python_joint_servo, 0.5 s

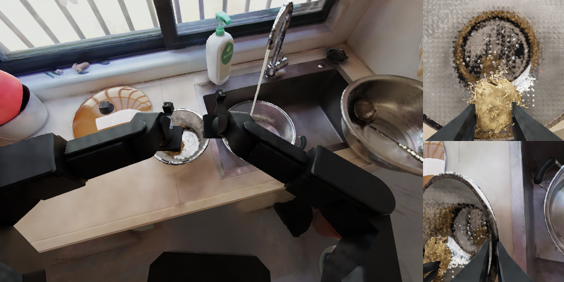R joints -79 19 76 -83 -104 -46 48, 576 4 279, 38 47 -79, 23 -88 -41, 8. L joints 94 -28 -95 92 112 60 -64, 511 109 273, 14 -11 -98, -6 -99 10, 38. Camera 247 -35 811, 47 4 -88, 4 -100 -2
right.servo_j([-1.375, 0.340, 1.318, -1.449, -1.818, -0.798, 0.841])
right.gripper.move(0.008)
left.servo_j([1.641, -0.483, -1.664, 1.611, 1.948, 1.045, -1.115])
left.gripper.move(0.038)

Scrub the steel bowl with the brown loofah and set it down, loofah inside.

right.servo_j([-1.366, 0.343, 1.333, -1.442, -1.815, -0.799, 0.847])
right.gripper.move(0.044)
left.gripper.move(0.020)
